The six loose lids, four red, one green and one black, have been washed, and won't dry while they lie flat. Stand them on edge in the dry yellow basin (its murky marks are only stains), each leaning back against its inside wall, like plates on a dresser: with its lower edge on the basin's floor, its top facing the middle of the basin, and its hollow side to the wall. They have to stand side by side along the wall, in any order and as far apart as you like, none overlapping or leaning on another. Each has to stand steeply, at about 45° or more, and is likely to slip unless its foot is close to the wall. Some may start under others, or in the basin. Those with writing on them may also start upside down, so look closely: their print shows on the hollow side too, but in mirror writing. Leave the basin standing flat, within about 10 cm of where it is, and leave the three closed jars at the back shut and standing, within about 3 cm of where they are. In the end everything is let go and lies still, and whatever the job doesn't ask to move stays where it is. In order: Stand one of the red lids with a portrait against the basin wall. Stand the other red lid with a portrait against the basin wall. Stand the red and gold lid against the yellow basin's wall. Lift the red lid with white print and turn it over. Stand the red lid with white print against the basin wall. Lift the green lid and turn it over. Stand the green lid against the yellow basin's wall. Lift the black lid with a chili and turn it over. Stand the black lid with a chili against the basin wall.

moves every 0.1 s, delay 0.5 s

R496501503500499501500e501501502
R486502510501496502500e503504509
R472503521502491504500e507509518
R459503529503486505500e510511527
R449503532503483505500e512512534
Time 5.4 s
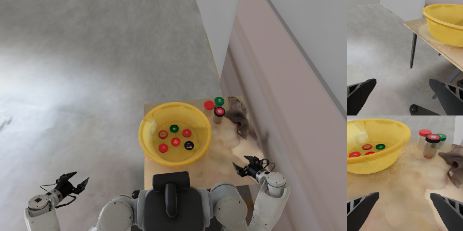C557 R586778353459558570587503549083e570755245 L363778334535558573591498458082e394723230

R442503532503481505500e513512539
R437502530502479504500e514509544
R438502526501478501500e515506546
R441503520501477499500e514503547
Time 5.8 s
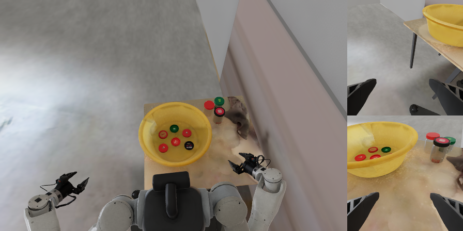C557 R575780361448554566580505559083e573757252 L363778334535558573591498458082e394723230

R448505514501479497500e513499544
R457507510500481495500e512496540
R467508506500484495500e510494535
R476507503500487495500e508494529
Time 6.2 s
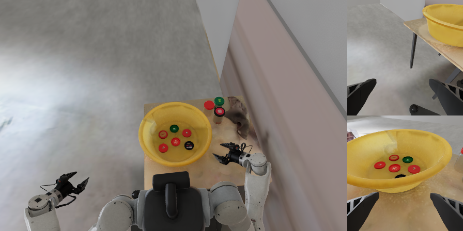C557 R551781374428550549559507580083e579761267 L363778334535558573591498458082e394723230

R484507502499490495500e506494522
R491504501499494497500e504496514
R497501501e502498505
hold
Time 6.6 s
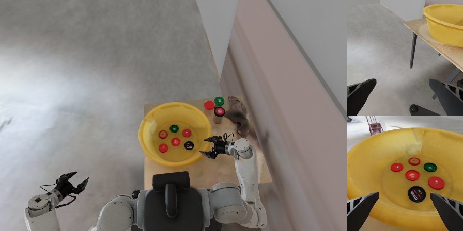C557 R533784379421554528535504594083e584760283 L363778334535558573591498458082e394723230

hold
hold
hold
R497501501e499500501
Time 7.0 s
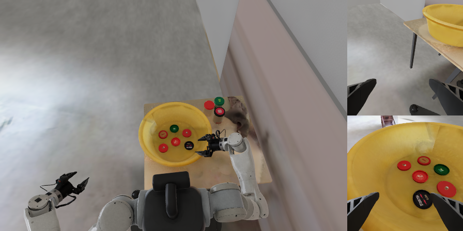C557 R529786379421558520527504596083e587758289 L363778334535558573591498458082e394723230

R490504503500498502500e497502505
R479508506500497503500e493503512
R468511508499496504500e490504518
R458513508498494505500e487504524
R452516509498493505500e485503529
R447517508499492504500e483501532
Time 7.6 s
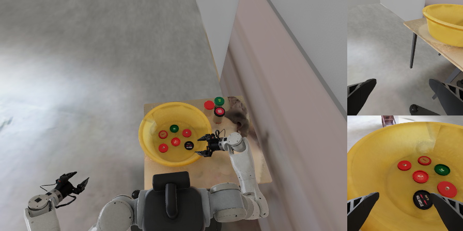C557 R527786380420557518525504597083e586759291 L363778334535558573591498458082e394723230

R445519506499491503500e481498535
R446520505499490501500e480495537
R451523504500491498500e480492538
R457523505501491496500e480490536
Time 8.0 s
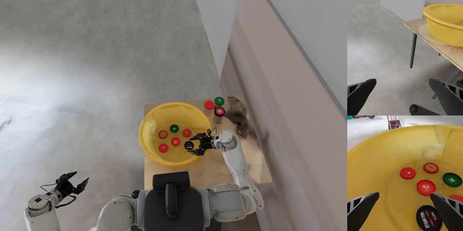C557 R511792384415552511517507598083e581760300 L363778334535558573591498458082e394723230

R465523505502492495500e480487534
R473522508504493494500e482485532
R482522509504494492500e484484528
R488518511504496492500e486485524
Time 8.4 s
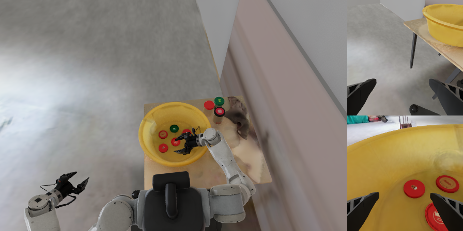C557 R489800387414551500504508600083e574758315 L363778334535558573591498458082e394723230

R493514512504497493500e489487519
R497510510504497495500e491490514
R499505507503499497500e495494508
R500502503e499498503
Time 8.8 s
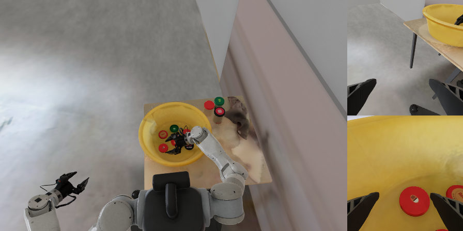C557 R478810390419558493495504600083e568753327 L363778334535558573591498458082e394723230

hold
hold
hold
hold
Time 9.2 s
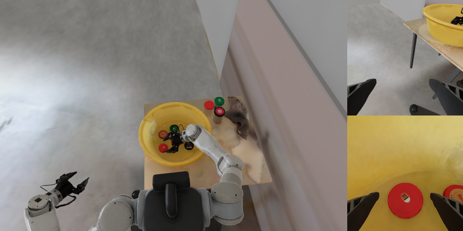C557 R476814393423564493491500600083e564749334 L363778334535558573591498458082e394723230

hold
R497507500e493502501
R491520499e483505500
R489523497e480506500
R495514496e488504499
R500505499
hold
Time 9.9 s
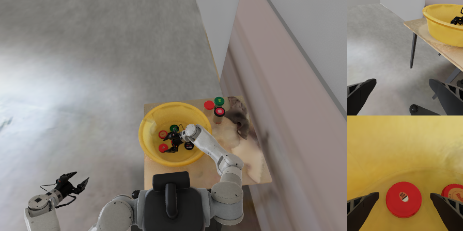C557 R476815394424564494492500600083e563749334 L363778334535558573591498458082e394723230

R499501498
R499501498
R499501498
R499501498
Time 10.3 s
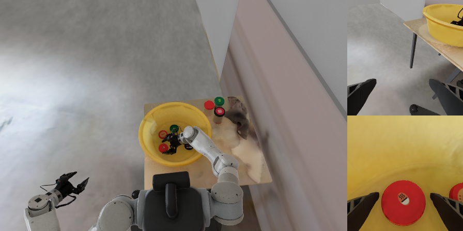C557 R473821394424565494492500600083e559750334 L363778334535558573591498458082e394723230

R499501498
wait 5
R500500500500499500493
R500501500500499500493
R501500501500500500486
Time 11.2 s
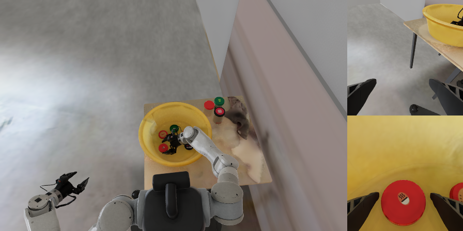C557 R473821394424565494492500600083e559750334 L363778334535558573591498458082e394723230

R501500501500500500486
R501500501500500500486
R501500501500501500486
R501500501500501500486
R501500501500500500493
R501500502500500500493
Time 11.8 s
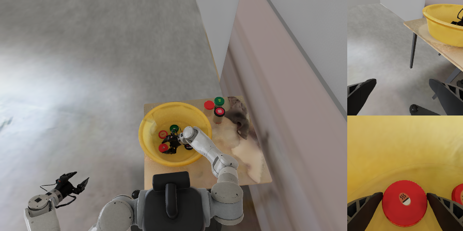C557 R473821393424564493491500600067e558750334 L363778334535558573591498458082e394723230

R501500502500500500493
hold
hold
hold
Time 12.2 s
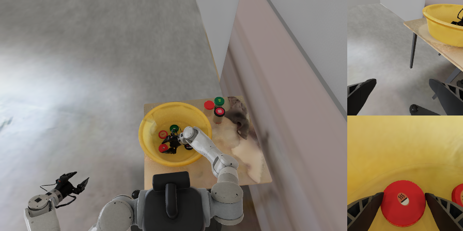C557 R473821393424564493491500600066e558750334 L363778334535558573591498458082e394723230

hold
hold
hold
hold
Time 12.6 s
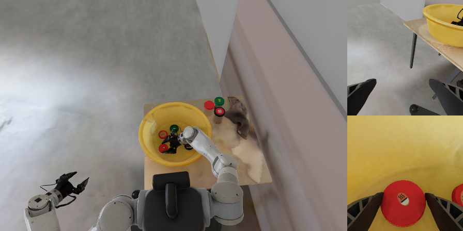C557 R473821393424564493491500600066e558750335 L363778334535558573591498458082e394723230

hold
R500498501500500498490e501498502
R502495503501498495490e502491508
R506490507502496490490e503482515
R512486512503496485490e503474521
R519483514504495481490e505466523
R530483516505496478490e506460524
R540482519505499476490e507456522
R551482520505502474490e507454519
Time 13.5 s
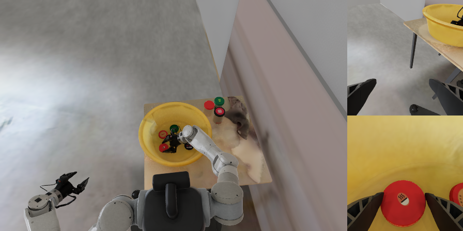C557 R475820395429570492489500599066e559745338 L363778334535558573591498458082e394723230

R557481520505504475490e507454515
R558481519504505477490e507458511
R555481517504506480490e506464507
R543483512503506485490e505472504
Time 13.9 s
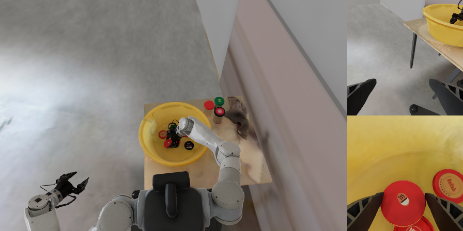C557 R487814401455589493486501599066e562731346 L363778334535558573591498458082e394723230

R527490506502503491490e503484502
R510496501500501496490e501494501
R502499499
hold
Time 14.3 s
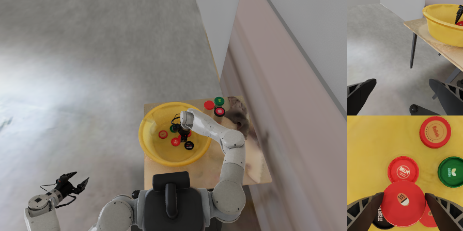C557 R510806407487599500494500600066e565716351 L363778334535558573591498458082e394723230

hold
hold
R510508505503499496490e499499500
R532521516511496485490e493498502
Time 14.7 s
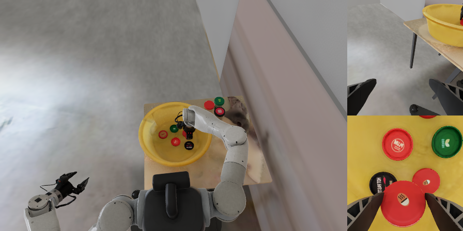C557 R517804409495600501497499600066e566710352 L363778334535558573591498458082e394723230

R551526525516494477490e489496503
R543517520513494481490e490497503
R521506510506497491490e496498501
R504501502
hold
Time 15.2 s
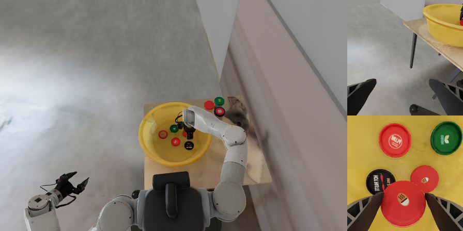C557 R524807412505600509495492600066e565709352 L363778334535558573591498458082e394723230

hold
hold
R500502500e499502500
R500507500e498504500
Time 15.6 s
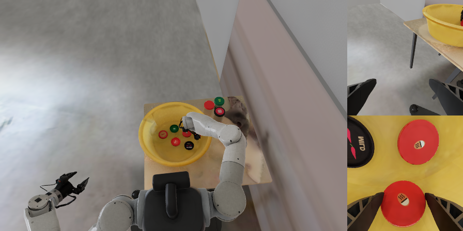C557 R534812417521596520488483598066e562709353 L363778334535558573591498458082e394723230

R500509500e498506500
R499506498e499504500
R499503498
R499501498
R499501498
hold
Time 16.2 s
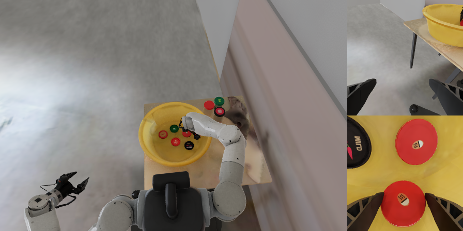C557 R535813418521596520488482598066e562709353 L363778334535558573591498458082e394723230

hold
R500501499499500501518
R500502499499500501518
R501502499500500500512
R500502499
hold
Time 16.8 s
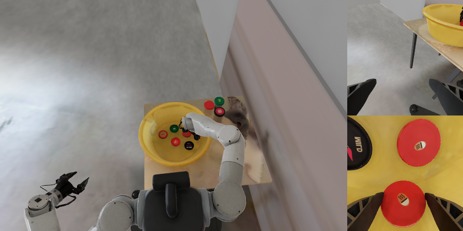C557 R534814417521596520487482598066e561710353 L363778334535558573591498458082e394723230

hold
hold
hold
hold
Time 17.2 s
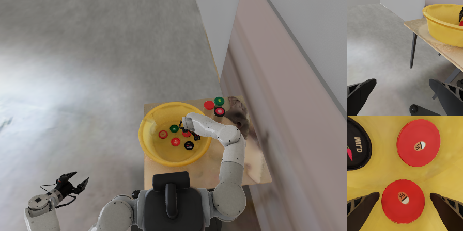C557 R534814417520596520487482598082e562711353 L363778334535558573591498458082e394723230

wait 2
R494502499499503504500e501503499
R479505497497510514500e505511497
R465505498495519526500e510519494
R462502503494526532500e514524491
R470496510494528532500e514525490
R481493514495525527500e513521490
R493495512497517517500e509514493
R498498505499507507500e504506497
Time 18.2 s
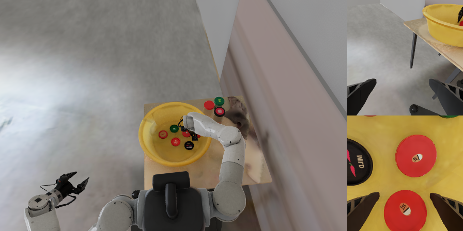C557 R525815417503599515505485599082e563714352 L363778334535558573591498458082e394723230

hold
hold
hold
hold
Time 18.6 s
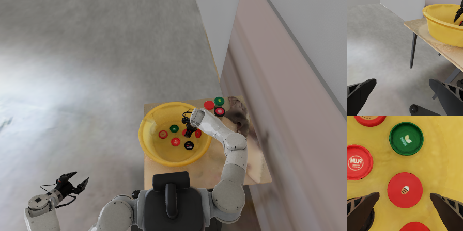C557 R517813422471595514541499591082e568722349 L363778334535558573591498458082e394723230

R498508501e495504500
R495523501e485512500
R494528499e482514500
R498516499e490508500
R501504500
hold
